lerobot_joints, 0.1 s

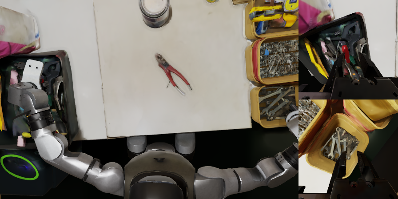R joints -12 -75 -31 33 104 81 -61, 178 -473 123, 12 -44 -89, -75 -63 21, 24. L joints -91 80 -86 45 -30 57 -62, 286 423 154, 18 21 -96, -22 -94 -25, 32. Camera 292 -7 874, -9 6 -99, 0 -100 -6
{"right_j1.pos": -11.8, "right_j2.pos": -74.9, "right_j3.pos": -31.3, "right_j4.pos": 32.5, "right_j5.pos": 104.2, "right_j6.pos": 80.6, "right_j7.pos": -60.8, "right_grip.pos": 30, "left_j1.pos": -91.0, "left_j2.pos": 80.1, "left_j3.pos": -86.2, "left_j4.pos": 44.9, "left_j5.pos": -29.5, "left_j6.pos": 56.8, "left_j7.pos": -61.6, "left_grip.pos": 39}

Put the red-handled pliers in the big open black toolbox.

{"right_j1.pos": -11.8, "right_j2.pos": -74.9, "right_j3.pos": -31.3, "right_j4.pos": 32.5, "right_j5.pos": 104.2, "right_j6.pos": 80.6, "right_j7.pos": -60.8, "right_grip.pos": 30, "left_j1.pos": -92.4, "left_j2.pos": 67.8, "left_j3.pos": -86.9, "left_j4.pos": 41.0, "left_j5.pos": -22.3, "left_j6.pos": 47.1, "left_j7.pos": -63.0, "left_grip.pos": 39}
